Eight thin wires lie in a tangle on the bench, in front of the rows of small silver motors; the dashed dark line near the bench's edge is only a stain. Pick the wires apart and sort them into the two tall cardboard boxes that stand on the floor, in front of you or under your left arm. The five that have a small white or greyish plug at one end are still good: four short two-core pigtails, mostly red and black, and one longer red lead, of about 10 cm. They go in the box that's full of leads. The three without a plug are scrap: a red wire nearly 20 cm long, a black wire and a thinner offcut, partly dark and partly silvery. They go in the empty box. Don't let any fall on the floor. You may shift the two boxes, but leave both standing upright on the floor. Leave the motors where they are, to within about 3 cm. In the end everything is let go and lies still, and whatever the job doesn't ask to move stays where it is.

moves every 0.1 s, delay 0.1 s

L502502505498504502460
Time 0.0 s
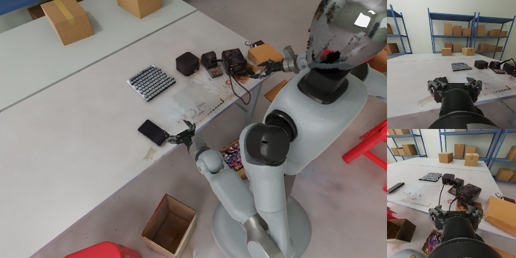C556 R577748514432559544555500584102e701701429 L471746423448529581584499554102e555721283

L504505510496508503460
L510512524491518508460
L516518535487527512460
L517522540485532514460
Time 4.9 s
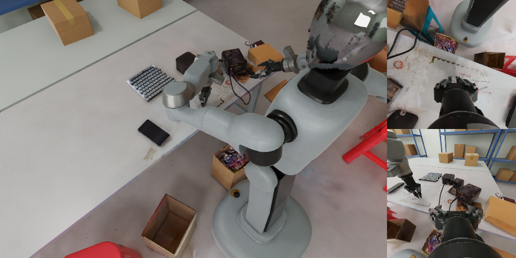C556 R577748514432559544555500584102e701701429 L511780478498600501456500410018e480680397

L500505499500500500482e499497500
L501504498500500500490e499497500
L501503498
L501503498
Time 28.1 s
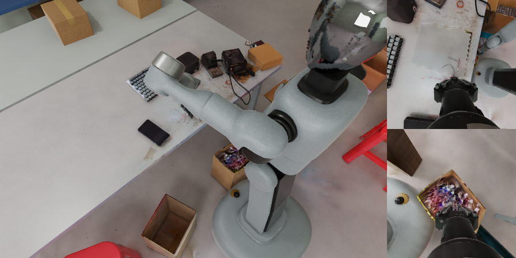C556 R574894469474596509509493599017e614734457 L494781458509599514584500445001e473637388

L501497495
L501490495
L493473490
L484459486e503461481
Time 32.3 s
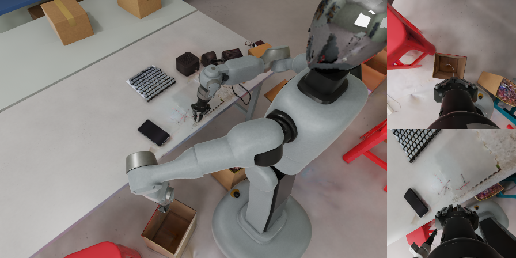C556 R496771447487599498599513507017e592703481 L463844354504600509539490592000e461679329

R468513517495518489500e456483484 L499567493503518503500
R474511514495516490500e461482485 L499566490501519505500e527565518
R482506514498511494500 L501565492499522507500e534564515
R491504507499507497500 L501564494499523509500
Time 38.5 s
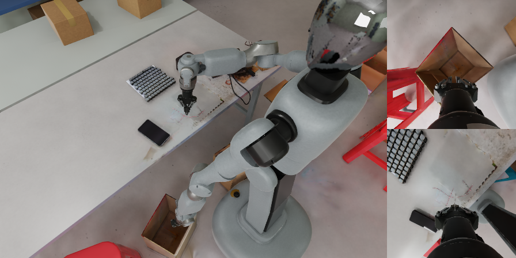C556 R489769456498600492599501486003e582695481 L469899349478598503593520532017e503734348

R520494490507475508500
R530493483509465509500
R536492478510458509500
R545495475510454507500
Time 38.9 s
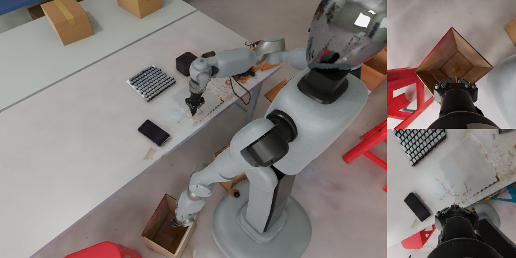C556 R499766450488599501594511533003e592693487 L469899349478598503593520532017e503734348

R551498474511452505500
R557509475509455501500e527477519
R558517476506460497500e520476516
R556529487505470494500
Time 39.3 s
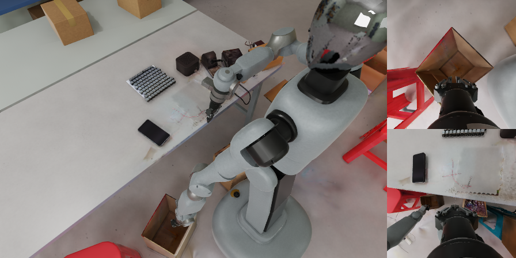C556 R520768440483598504554506584003e603688494 L469899349478598503593520532017e503734348

R553538490503477492500
R547548495501487491500e507499502
R542553499500495491500e504502500
R536555509501501493500
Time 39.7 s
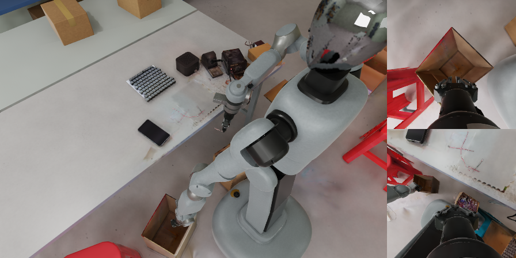C556 R538786438493600504535499594003e608688495 L469899349478598503593520532017e503734348

R533557509501505494500
R534560509501509494500
R531560509501511495500
R530561512502514496500
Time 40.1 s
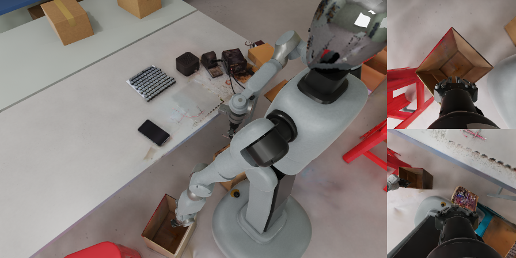C556 R549808441499600506544495589003e612696493 L469899349478598503593520532017e503734348

R529561513502515497500
R528561514502517499500
R527561516503519500500e525534481
R526562516502521500500e527536477
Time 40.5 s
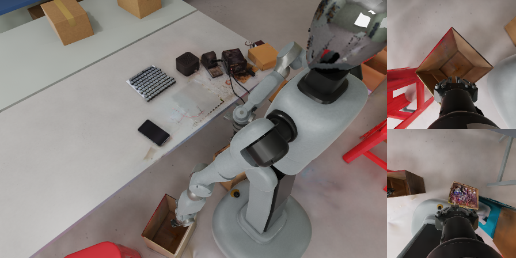C556 R558832447501600510564492576003e618707487 L469899349478598503593520532017e503734348

R524562515501524501500
R521562519501527503500
R520562518500529503500
R519562518498534505500
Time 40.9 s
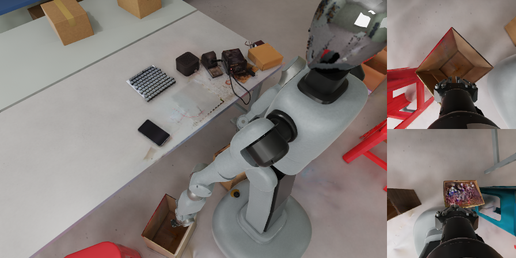C556 R566856454500600509588495547003e626720476 L469899349478598503593520532017e503734348

R516563520497537507500e520534460
R518560521496539509500e521533456
R518557517495541511500
R518547515497536512500
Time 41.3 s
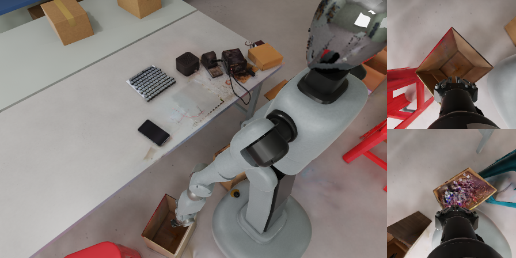C556 R569880460488599505599513492003e632732461 L469899349478598503593520532017e503734348

R516540513498532513500
R514530508499525513500
R514524506500519511500
R512515502500511507500
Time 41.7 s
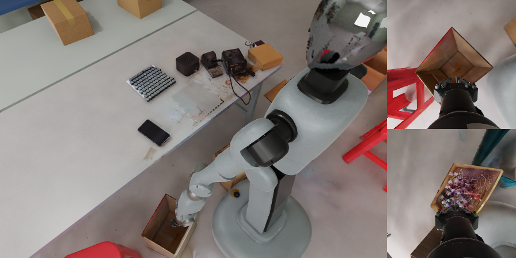C556 R571892465470595511585531457003e632738449 L469899349478598503593520532017e503734348

R510509500500506504500
R505504500500503502515
R504502499500501500515
R502501498500500500511
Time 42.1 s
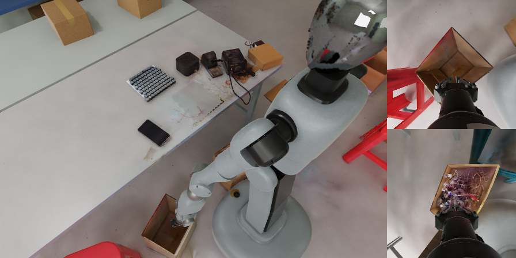C556 R573894465468594513581534453014e631740444 L469899349478598503593520532017e503734348

R502501498
R502501499
R502501499
R501501499
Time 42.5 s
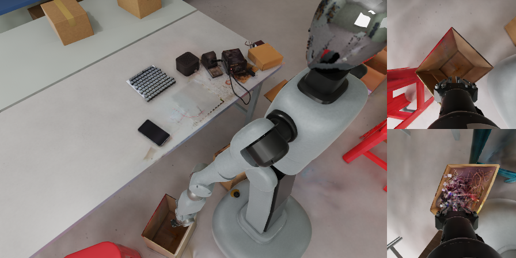C556 R573894465468594513581534453016e631740444 L469899349478598503593520532017e503734348

hold
hold
hold
hold
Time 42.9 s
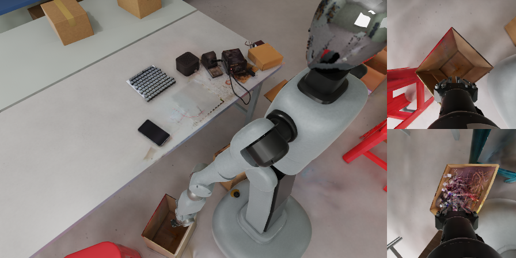C556 R573894465468594513581534453016e631740444 L469899349478598503593520532017e503734348

hold
hold
hold
hold
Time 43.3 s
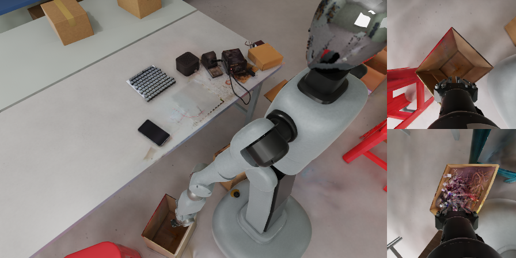C556 R573894465468594513581534453016e632740445 L469899349478598503593520532017e503734348

hold
R499496499500498501500
R498493499500496502500
R495480497502489505500
R492469494503483508500
R488455490506478510500
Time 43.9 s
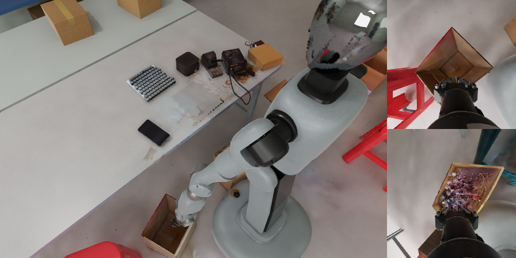C556 R571887464460591510585541466016e640736450 L469899349478598503593520532017e503734348

R485446487509475510500
R480437484510474512500e541472527
R477433484511474512500e537471523
R480434485511476512500
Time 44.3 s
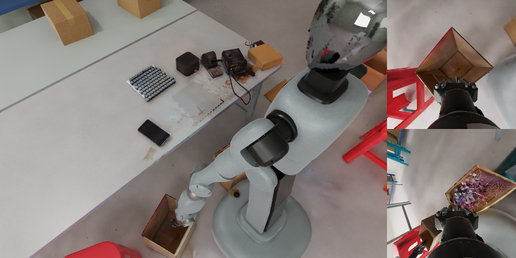C556 R565863459444583506583556507016e655726461 L469899349478598503593520532017e503734348

R482434484511477512500
R481433487512478512500
R480433487512478512500
R479434487511478512500e519473514
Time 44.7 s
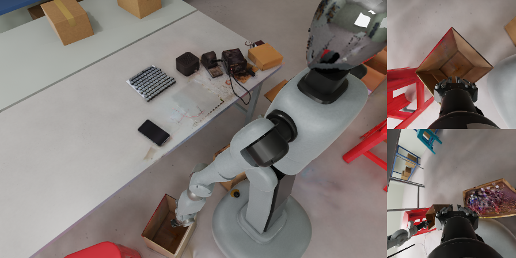C556 R558838453431572498564563543016e665714470 L469899349478598503593520532017e503734348

R479434488511478512500e519474511
R478434490511479512500
R477434490511478512500
R474434493512477512500
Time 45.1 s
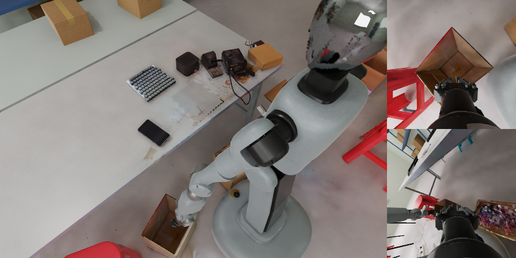C556 R550812448422561485535562570016e670703476 L469899349478598503593520532017e503734348

R474436494513476512500
R470436496513474511500
R467438498513473510500e492488512
R460439503515471510500e482494514
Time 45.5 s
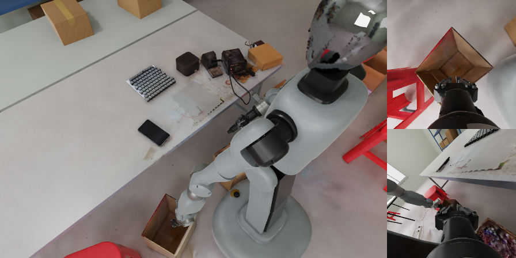C556 R539788444424555465495550587016e666696483 L469899349478598503593520532017e503734348

R457442507516470509500
R448450513519466507500
R443460520523464506500
R437477527525467500500
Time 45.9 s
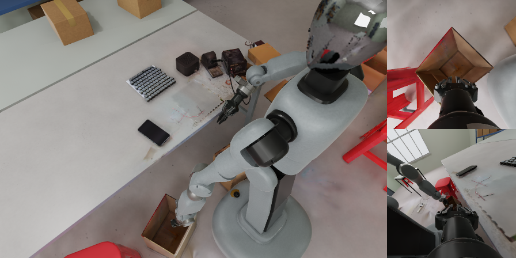C556 R521769447442561445448524582016e646692491 L469899349478598503593520532017e503734348

R438492530527469494500
R438503531529475489500
R441512534530481486500
R450515529528486487500e404471479
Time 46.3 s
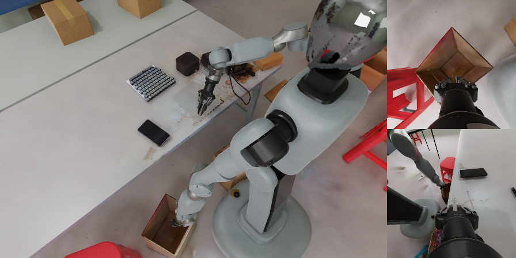C556 R498770457474587458421506561016e606683495 L469899349478598503593520532017e503734348

R457516527527490489500e417477470
R472510517518495493500
R484505512511498496500
R494503510505500498500
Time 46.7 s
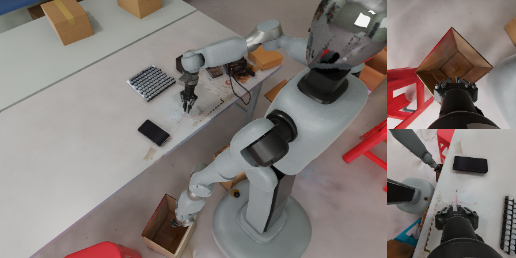C556 R486775465488598482416500554016e580676488 L469899349478598503593520532017e503734348

R498500503
R500499502
R500499502
R500499502
R500499502
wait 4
R500503499
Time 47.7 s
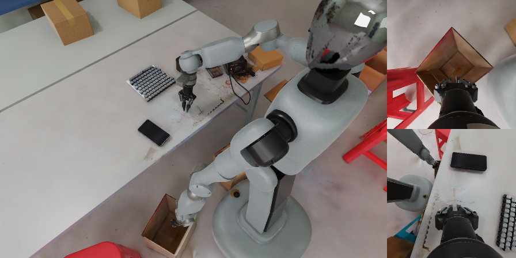C556 R486775466489598483416500554016e578676487 L469899349478598503593520532017e503734348

R500506499
R500506499
R500507498
R499508498
R500506498
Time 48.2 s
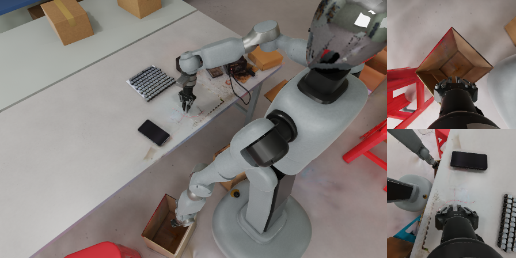C556 R486777466488598483416500555017e578676486 L469899349478598503593520532017e503734348

R500505498
R500505499
R500506499
R500506499
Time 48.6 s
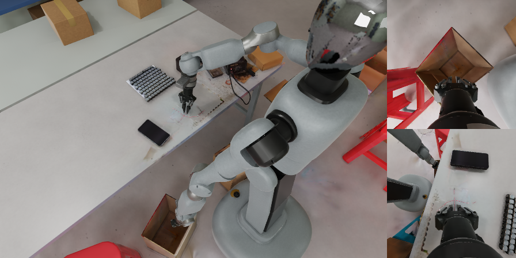C556 R486779465489598483416500555017e578677486 L469899349478598503593520532017e503734348

R500505499
R500500500
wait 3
R500503500
R500505500
R500505500500500500483
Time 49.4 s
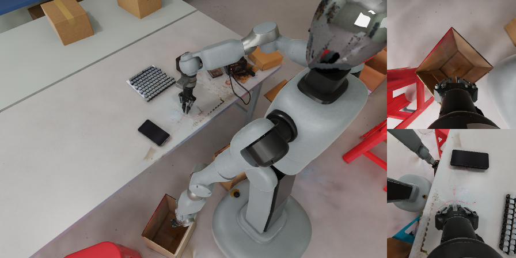C556 R485779466488598483416499554017e578677486 L469899349478598503593520532017e503734348

R501504499500500500483
R502504498500500500491
R501503499
R501503499
